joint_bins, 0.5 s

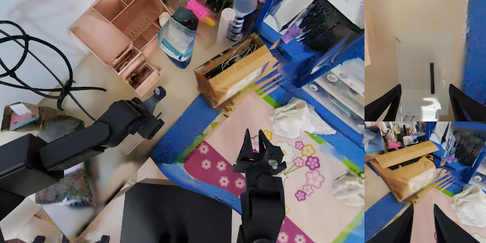R joints -2 5 -2 -121 -6 -1 54, 437 -226 147, 93 0 -37, 0 -100 -1, 29. L joints 58 -24 -79 86 62 22 -75, 478 67 33, 15 -11 -98, -63 -78 -1, 68. Camera 380 -85 630, 16 8 -98, 7 -100 -7

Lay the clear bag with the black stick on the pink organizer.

128 128 128 128 128 128 128 77 155 131 126 134 144 172 111 139
